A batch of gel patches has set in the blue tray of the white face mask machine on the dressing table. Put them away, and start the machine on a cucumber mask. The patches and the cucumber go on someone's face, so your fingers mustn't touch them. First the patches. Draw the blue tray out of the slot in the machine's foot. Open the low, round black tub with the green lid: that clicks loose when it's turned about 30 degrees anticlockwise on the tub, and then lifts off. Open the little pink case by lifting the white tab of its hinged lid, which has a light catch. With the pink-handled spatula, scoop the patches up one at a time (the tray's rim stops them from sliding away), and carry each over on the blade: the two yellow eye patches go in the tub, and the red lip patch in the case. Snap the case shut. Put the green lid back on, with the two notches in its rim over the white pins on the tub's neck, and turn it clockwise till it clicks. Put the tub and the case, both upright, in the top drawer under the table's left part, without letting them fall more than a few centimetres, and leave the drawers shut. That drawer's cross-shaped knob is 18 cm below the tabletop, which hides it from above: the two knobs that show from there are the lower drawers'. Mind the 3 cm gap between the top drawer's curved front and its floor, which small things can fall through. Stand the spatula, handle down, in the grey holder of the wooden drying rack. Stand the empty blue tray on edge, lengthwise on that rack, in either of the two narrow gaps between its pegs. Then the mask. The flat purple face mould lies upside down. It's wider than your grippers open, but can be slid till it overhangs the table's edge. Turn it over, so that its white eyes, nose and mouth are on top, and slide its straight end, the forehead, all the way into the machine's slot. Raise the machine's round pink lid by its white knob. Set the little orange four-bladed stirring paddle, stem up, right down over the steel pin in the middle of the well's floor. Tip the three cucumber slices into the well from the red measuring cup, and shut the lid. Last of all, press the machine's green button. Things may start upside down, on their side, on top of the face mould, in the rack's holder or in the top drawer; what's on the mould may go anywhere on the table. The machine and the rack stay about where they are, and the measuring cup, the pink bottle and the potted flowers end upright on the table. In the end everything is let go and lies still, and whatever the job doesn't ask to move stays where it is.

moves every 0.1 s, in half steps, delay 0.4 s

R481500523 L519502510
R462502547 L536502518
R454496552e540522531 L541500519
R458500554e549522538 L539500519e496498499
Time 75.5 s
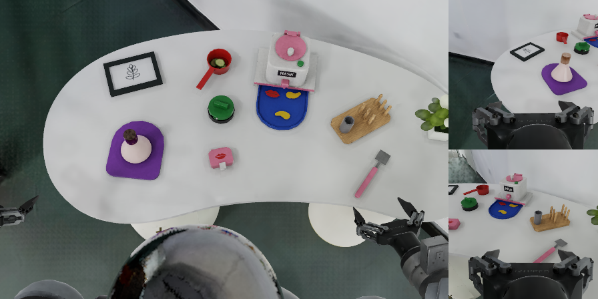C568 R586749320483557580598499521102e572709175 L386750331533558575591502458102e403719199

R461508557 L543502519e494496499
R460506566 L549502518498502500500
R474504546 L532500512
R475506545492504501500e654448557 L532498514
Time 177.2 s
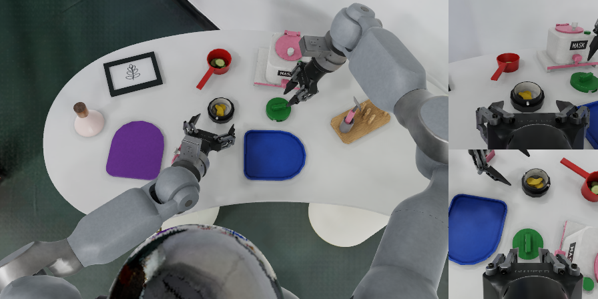C568 R544772397463593496484498599035e593673320 L497779388527548584595500469095e401733273

hold
hold
hold
hold
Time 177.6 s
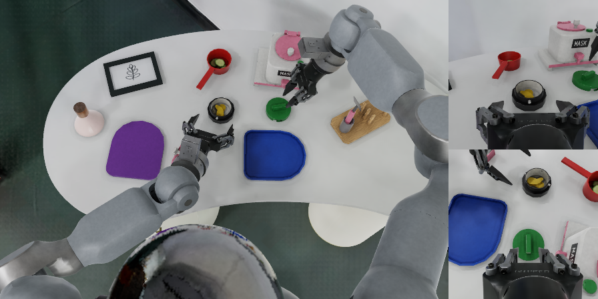C568 R544774397463593495484499599035e593673320 L497780389526548583595501469095e401733273

R490516501
R482536500
R481542494
R489536493
R496524497
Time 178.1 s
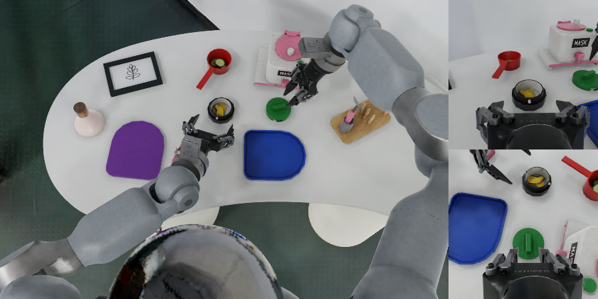C568 R544774397463593496484498599035e592673321 L497780388526549583595501469095e401733273

R496520497
R498512496
R500506498
R502504498500500498465
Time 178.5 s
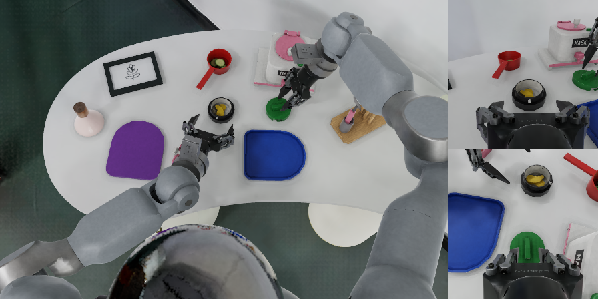C568 R540780397463593496484498599035e589676322 L497780388526549583595501469095e401733273

R502504498500500498465
R502502498500500500476
R502502498500500500491
R502502498500500500491
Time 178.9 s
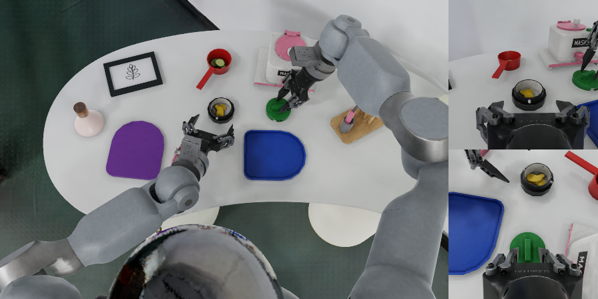C568 R540781397463593496484498599030e588677322 L497780388526549583595501469095e401733273

R502502500500500500491
R504490499
R504478499
R486454498
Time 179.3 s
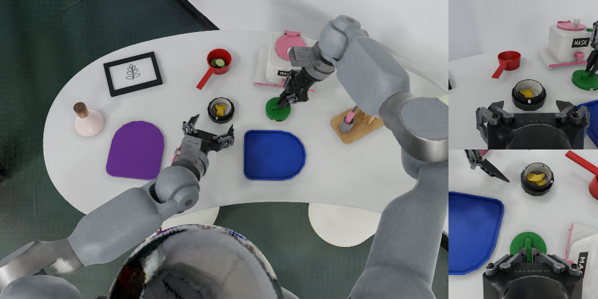C568 R540782397463593496484498599009e589677322 L497780388526549583595501469095e401733273

R466436498
R441442499
R433458498
R435472494498496500491
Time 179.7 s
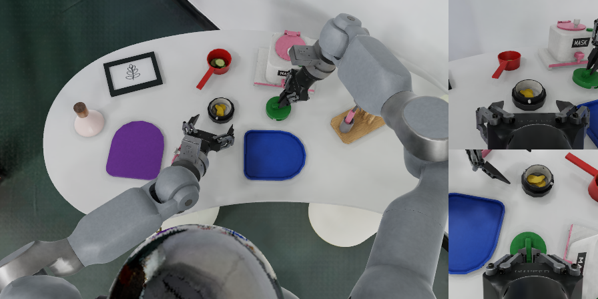C568 R540779397464593496484498599009e589675322 L497780388526549583595501469095e401733273

R431476497
R429482499
R431486499
R429494497
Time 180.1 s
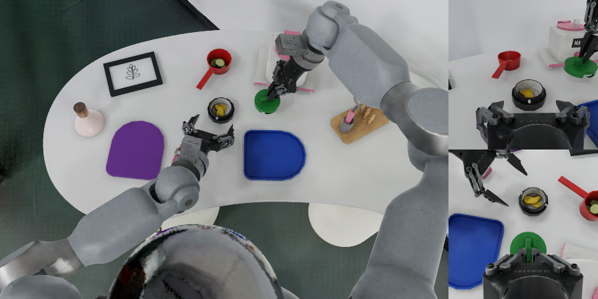C568 R529769396464593495484499599009e588670323 L497780388526549583595501469095e401733273

R433498498
R441502497
R458504499e476518505
R472514500e480522503
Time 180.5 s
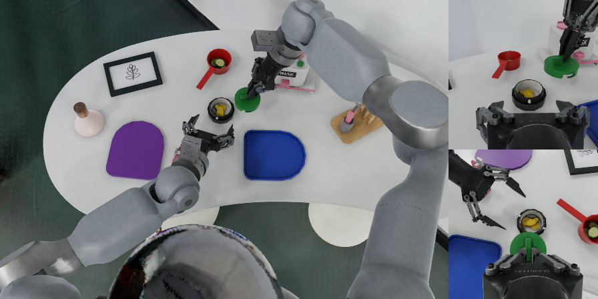C568 R516766396464593495483499599009e582670326 L497780388526549583595501469095e401733273

R477518497
R483520496
R486516498
R490514499
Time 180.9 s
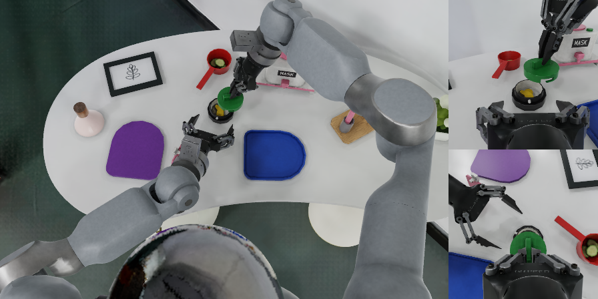C568 R505767396464593495483499598009e576671327 L497780388526549583595501469095e401733273

R492512499
R492512499
R492512499
R492512499
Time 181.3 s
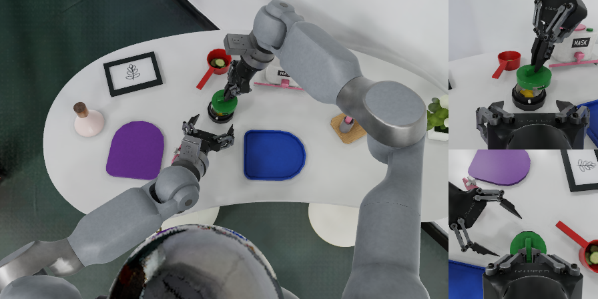C568 R502770396463593495483499598009e573674328 L497780388526549583595501469095e401733273

R496508499
R498506498
hold
hold
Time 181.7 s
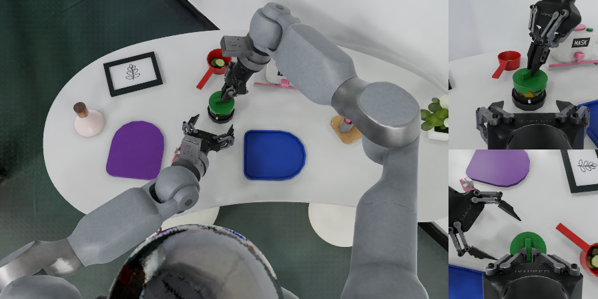C568 R500771396463593495483499599009e572675328 L497780388526549583595501469095e401733273

hold
hold
hold
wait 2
L504498499500486500500
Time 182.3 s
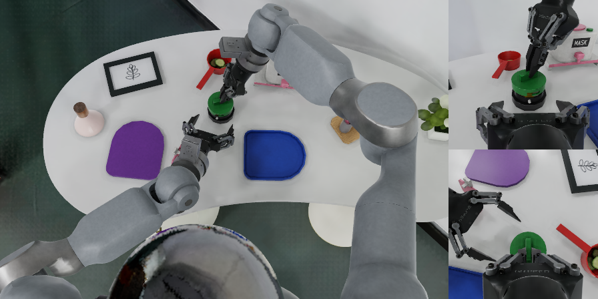C568 R499772396463593495483499599010e571675328 L497780388526549583595501469095e402734273

L510498497500472500500
L525500487500468498500
L519504488500470500500
L515504492500478500500
L511504495500478500500
L507506495500474500500
